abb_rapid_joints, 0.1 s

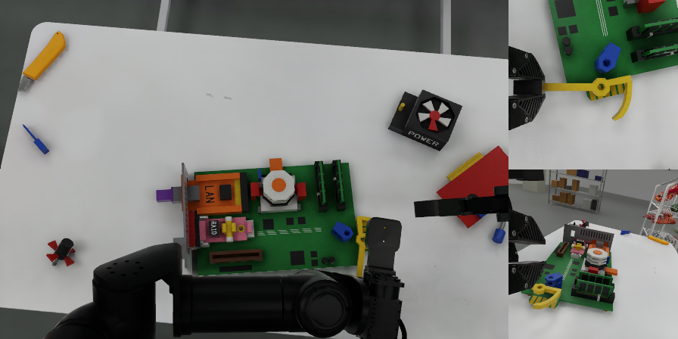R joints -44 -48 53 -62 -61 59 69, 408 -214 162, -6 91 -42, 26 -39 -88, 20. L joints -38 5 -88 -86 109 8 82, 286 -131 44, 25 -2 -97, -5 -100 0, 16. Camera 128 38 1158, 31 3 -95, 10 -99 0
T_ROB_R: MoveAbsJ [-44.0,-48.4,53.3,-62.0,-61.1,59.0,69.1], vmax, fine, tool0;
T_ROB_R: g_MoveTo 20.3;
T_ROB_L: MoveAbsJ [-38.3,4.7,-88.0,-85.8,109.0,8.1,82.3], vmax, fine, tool0;
T_ROB_L: g_MoveTo 16.0;

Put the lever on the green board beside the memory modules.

T_ROB_R: g_MoveTo 21.0;
T_ROB_L: MoveAbsJ [-38.4,5.1,-88.0,-86.1,109.1,8.2,82.3], vmax, fine, tool0;
T_ROB_L: g_MoveTo 0.0;
